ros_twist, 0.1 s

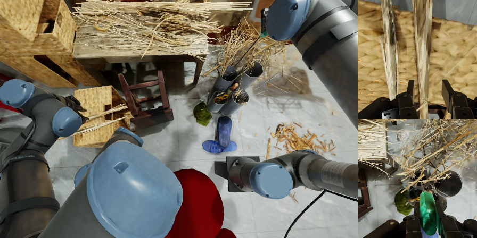R 531 -312 736, 26 0 -97, 0 -100 0, 20. L 270 447 508, 8 3 -100, 93 35 8, 37. Camera 82 14 1183, 24 -1 -97, 0 -100 1

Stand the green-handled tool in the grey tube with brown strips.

right_twist: {linear: {x: -0.005, y: -0.003, z: -0.060}, angular: {x: 0.00, y: 0.00, z: 0.00}}
right_gripper: {position: 0.000}
left_twist: {linear: {x: 0.000, y: 0.000, z: 0.000}, angular: {x: 0.00, y: 0.00, z: 0.00}}
left_gripper: {position: 0.036}
